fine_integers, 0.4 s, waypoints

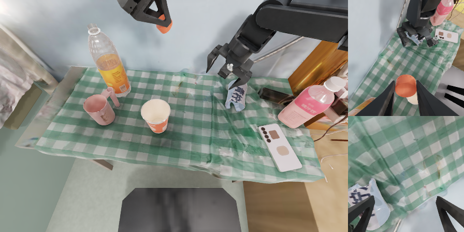R 590 -129 134, -1 30 -95, 57 78 24, 92. L 549 48 351, 24 -57 -79, -91 -42 2, 31. Base. Camera 220 23 521, 50 0 -87, 0 -100 0
58964,-12899,13438,-9040,-28729,-4343,9178,54940,4798,35105,22491,-14234,7614,3144,0,0,0

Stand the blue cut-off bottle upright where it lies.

57952,-20708,11288,-5282,-31832,-80,9179,53792,-8031,26445,21150,-15390,8079,0,0,0,-7
